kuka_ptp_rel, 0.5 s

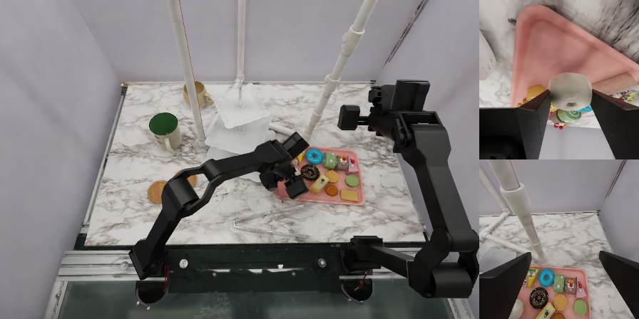R joints -1 69 73 -43 0 1, 353 -312 295, 79 -1 -62, -3 -100 -1, 86. L joints -56 125 95 -31 6 -169, 278 -149 57, 18 -47 -87, 94 35 0, 44. Camera -106 44 850, 49 -1 -87, -1 -100 0

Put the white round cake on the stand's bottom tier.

L: PTP_REL {A1 -8.02, A2 -14.79, A3 -10.26, A4 -5.65, A5 -3.36, A6 -0.48}
L: GRIP(39.4)
